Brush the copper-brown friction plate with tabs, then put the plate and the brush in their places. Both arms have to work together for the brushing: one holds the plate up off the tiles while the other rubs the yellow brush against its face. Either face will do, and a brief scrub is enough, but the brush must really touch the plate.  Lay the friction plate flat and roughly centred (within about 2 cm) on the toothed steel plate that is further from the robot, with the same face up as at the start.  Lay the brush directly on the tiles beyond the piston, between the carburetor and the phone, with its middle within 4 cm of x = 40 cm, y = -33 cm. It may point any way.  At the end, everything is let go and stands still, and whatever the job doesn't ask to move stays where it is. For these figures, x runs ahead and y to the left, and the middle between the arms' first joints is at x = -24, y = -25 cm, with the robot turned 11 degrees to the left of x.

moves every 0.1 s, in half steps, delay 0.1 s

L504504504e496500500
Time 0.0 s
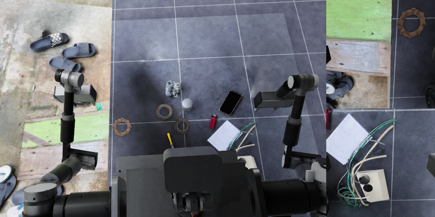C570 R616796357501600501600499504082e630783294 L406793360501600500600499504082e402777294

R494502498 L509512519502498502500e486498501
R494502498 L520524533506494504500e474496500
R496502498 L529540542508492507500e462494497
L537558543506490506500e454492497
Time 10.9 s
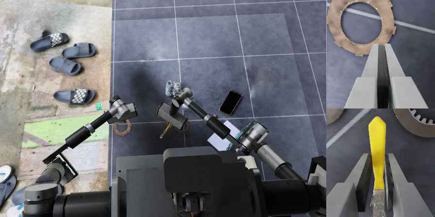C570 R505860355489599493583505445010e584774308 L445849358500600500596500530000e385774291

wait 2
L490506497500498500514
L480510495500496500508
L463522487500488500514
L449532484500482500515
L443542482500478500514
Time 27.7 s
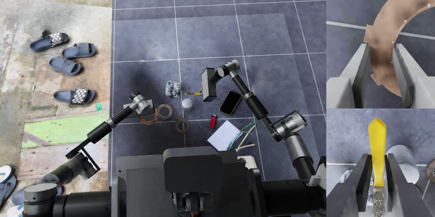C570 R550843398480598507502507400010e618769322 L467848364501600500598499521017e407777297

R551568542500512502491
R536580529500510500491
R521576513
R508568505
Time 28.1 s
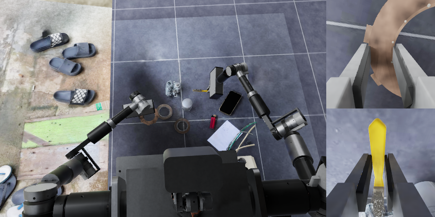C570 R561858407480597509494508400010e617768323 L467848364501600500598499521017e407777297

R502554502
R500540500
R500524500
R498510498
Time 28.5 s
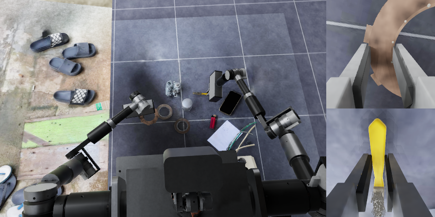C570 R562869408480597509494508400010e612767324 L467848364501600500598499521017e407777297

R500504500
hold
hold
hold
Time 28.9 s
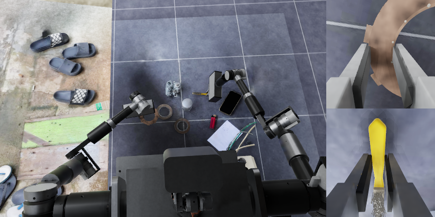C570 R561870408479597509494507400010e611767324 L467848364501600500598499521017e408776298

L510504503e506496506
L534518506498504498490e519488521
L557536510496506498490e534478536
L569544517496504498490e547468549
L571548523e554460556
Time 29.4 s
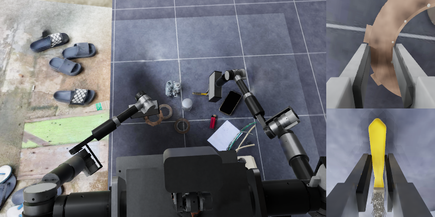C570 R562870408479597509494507400010e611767324 L476854364502600498598499519017e412773303

L562546528e558454558
L544538535500500502490e558450554
L525528542504498504490e553454546
L515516539506496504490e542462533
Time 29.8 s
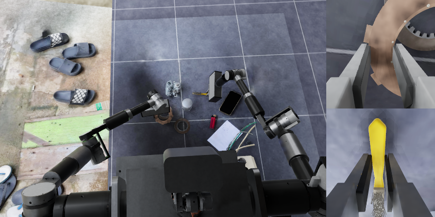C570 R562870408479597509494507400010e611767324 L488864371502600497598499519017e423765314

L506508524e527476520
L501502512e509490509
hold
hold
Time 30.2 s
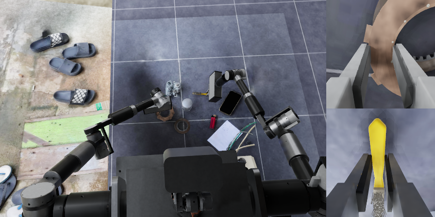C570 R562870408479597509494507400010e611767324 L489866375500600499598500521017e428760318

hold
hold
R500500500500500502524 L498500502
R500500498500500500524 L498500506
R500498500500500500508 L495504512
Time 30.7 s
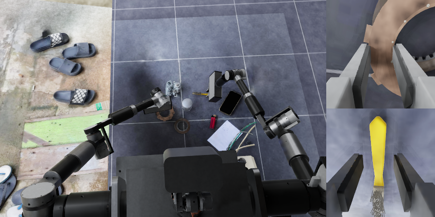C570 R562870408479597509494508400030e611767324 L489866375500600499598500520017e429760318

L495508514e523514484
R500486500 L495514510e528520476
R500486498e508502499 L504512498e512504495
R502482500 L502510500
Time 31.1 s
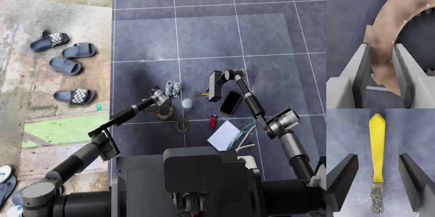C570 R561867408479597509495508400034e613768323 L488868377500600499598500520017e433761316

R505452492500500500507 L498514504
R511428489500500500507 L498514502
R523422480500500500529 L500508500
R530420472500500500527
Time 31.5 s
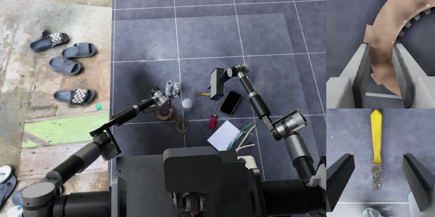C570 R563856406479597508494507400052e619769322 L488871378500600499598500520017e434760316

R530434470500500500519 L500500500500500500519
R528450472502500500514 L500500500500500500519
R519470481 L500500500500500500506
R513486491
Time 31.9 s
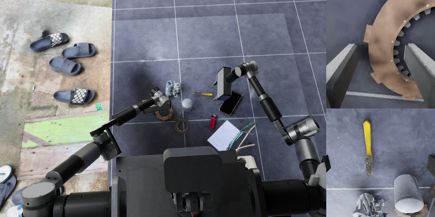C570 R569843400479597509495508400082e631771317 L488871378500600499598500520036e434760316

R506494494 L498486500
L498472500
L494450502500500500507
L488430501500500500507
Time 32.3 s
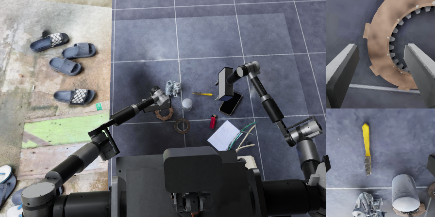C570 R570842399479597509494508400082e632771317 L488864378501600499598500520041e430762315

L476424502502500500528e459528477
L466422500502500500526e464532471
L472436496500498498518
L468448500500498498514
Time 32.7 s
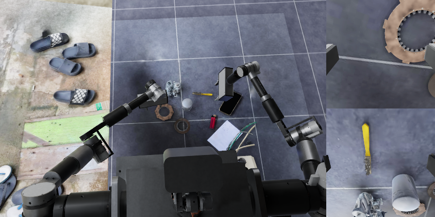C570 R570842399479597509494508400082e632771317 L482848378500600500598500520079e422765313

L478468500
L486484501e499512488
L494494500e507512488
hold
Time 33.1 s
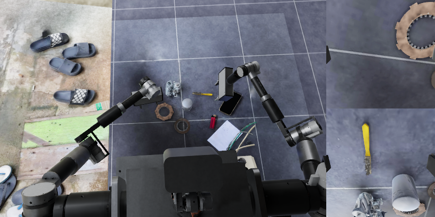C570 R570842399479597509494508400082e632771317 L477843378500600500598500521082e418766312

hold
hold
hold
hold
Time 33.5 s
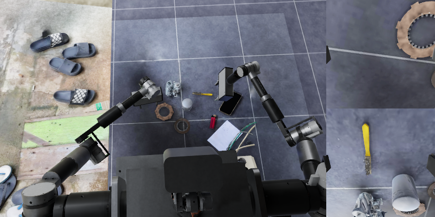C570 R570842399479597509494508400082e632771317 L477843378500600500598500521082e418767312

hold
hold
hold
hold
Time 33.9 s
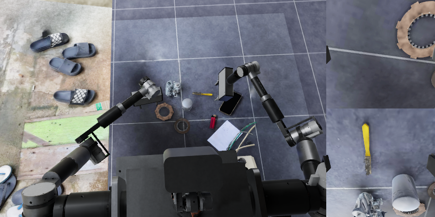C570 R570842399479597509494508400082e632771317 L477843378500600500598500521082e418767312

hold
hold
hold
hold
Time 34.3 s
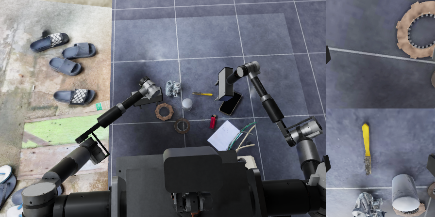C570 R570842399479597509494508400082e632771317 L477843378500600500598500521082e418767312

done
